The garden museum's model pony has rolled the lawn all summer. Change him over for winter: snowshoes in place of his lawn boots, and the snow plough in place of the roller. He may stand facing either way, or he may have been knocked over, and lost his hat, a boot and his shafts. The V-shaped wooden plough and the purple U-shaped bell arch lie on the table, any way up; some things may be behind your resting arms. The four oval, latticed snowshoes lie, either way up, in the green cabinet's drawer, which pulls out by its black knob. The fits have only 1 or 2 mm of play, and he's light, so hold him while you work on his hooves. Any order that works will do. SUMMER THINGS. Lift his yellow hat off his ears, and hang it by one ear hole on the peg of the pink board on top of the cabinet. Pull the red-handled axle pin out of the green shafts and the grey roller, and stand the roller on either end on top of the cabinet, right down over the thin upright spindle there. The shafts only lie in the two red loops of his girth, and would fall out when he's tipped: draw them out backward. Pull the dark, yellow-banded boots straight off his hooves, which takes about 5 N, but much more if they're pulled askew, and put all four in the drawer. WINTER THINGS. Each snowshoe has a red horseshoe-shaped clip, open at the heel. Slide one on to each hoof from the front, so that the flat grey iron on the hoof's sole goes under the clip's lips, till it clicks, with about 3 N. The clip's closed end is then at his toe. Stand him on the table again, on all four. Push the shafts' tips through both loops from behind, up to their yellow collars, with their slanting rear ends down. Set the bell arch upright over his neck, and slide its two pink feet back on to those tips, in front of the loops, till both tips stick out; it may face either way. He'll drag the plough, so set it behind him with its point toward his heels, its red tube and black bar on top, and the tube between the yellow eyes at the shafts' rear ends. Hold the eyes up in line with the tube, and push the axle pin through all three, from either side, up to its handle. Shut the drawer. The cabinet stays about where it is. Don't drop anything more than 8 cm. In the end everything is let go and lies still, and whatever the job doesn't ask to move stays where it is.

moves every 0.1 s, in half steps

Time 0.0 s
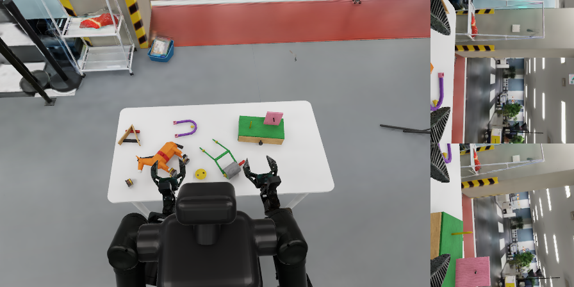C562 R549772386481503598598510518095e568752238 L445768381489498599599499511095e436754233

R498508500496504506460 L516506503496506504460
R494516498489508511460 L532512504489512509460
R486524495483514519460e510496497 L552516507485520513460e437504518
R484528495481518523460e516496499 L561518510483524515460e420506529
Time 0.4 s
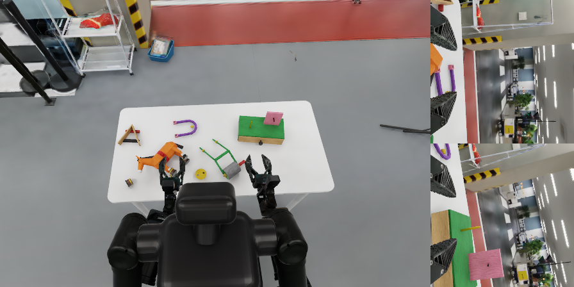C562 R549776386490511599597521508056e567752237 L452772381498507600600507502055e430754234

R476534493478514525474 L571518513481528519473
R478534493478516527484 L575516513481528519483
R486516497487512515493e510502507 L546504509489516511493e464508534
R486516499487512515500e523504513 L544506509489516511500e463510542
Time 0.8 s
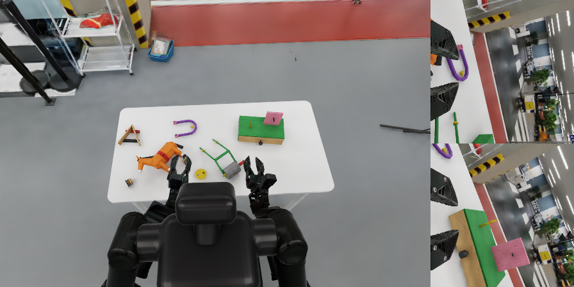C562 R546782385498523597593536493036e566752238 L463777383512520597597517485034e421756241

R484526497483514521500 L562518508483524517500
R482518497489508515500 L546504507489516509500
R486516499489510517500e509506515 L546502509491516509500
R488528497481516523500e511510521 L560520510483524517500
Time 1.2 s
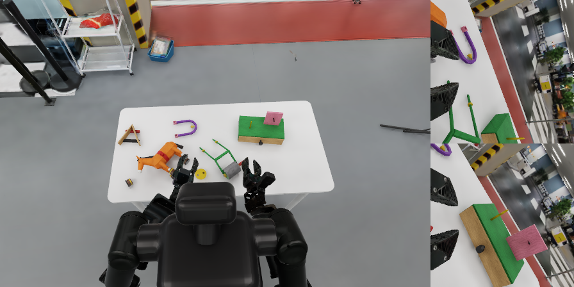C562 R545787384503534594586547480036e566753240 L473781384522533592592524469034e418759250

R484518499487508513500 L546506509489518511500
R484516499487510515500 L545500511491516509500
R488528495481516523500e497512522 L560522508483522517500
R490516499489512515500e521508523 L545506511489516511500e494510570
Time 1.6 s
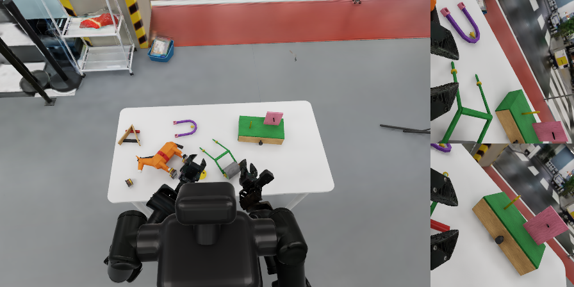C562 R542792383507545589577554467036e565755243 L483785386530544584585528455034e418762263

R488516501489510513500 L545504513489516511500e497506578
R482532495481514523500 L558522510483524517500
R486518499487510515500e507508522 L547508511489518509500
R494516500489512513500e518508527 L541506511491514509500
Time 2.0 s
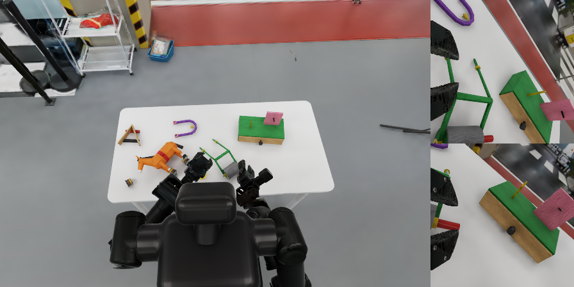C562 R541796382509555583567558454036e565757247 L492788387536555576576530442034e419762278

R490522497487512515500 L544518505485516513500
R484522497487510515500 L548512509487518513500
R490518499489510513500e510508525 L537508510491516509500
R494514500489508511500e526506528 L532508506492512507500
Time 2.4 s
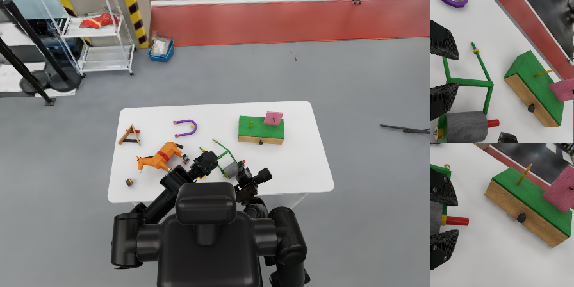C562 R539800381509562578557560445036e565759251 L499790388539563567568530433034e421761290

R492510501492504507500 L524508506494508508500
R492508501496504508500 L522504505496508506500
R496508500496504506500e521502519 L518508503496508506500
R498506498496504504500e533500522 L512504501496504504500
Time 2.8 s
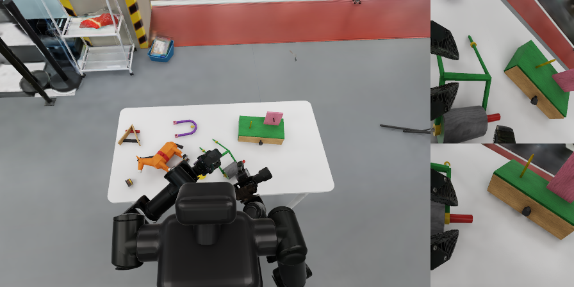C562 R538802381509567574552561440036e568759254 L503792389540568562562530428034e423760298

R496504502498502502500 L512504501496504504500
R492508499496502506500 L514506501496506504500
R496510498496504506500 L516506501496506504500
R498504500e519500517 L510504501
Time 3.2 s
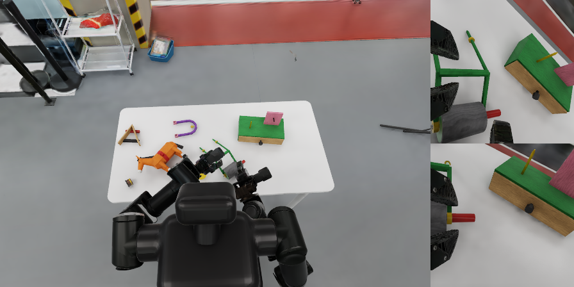C562 R537804381508568573549561438036e570760256 L506793389540570559560529425034e425759301

Re523498515 L506502500e495492514
Le493494510
L496498504
hold
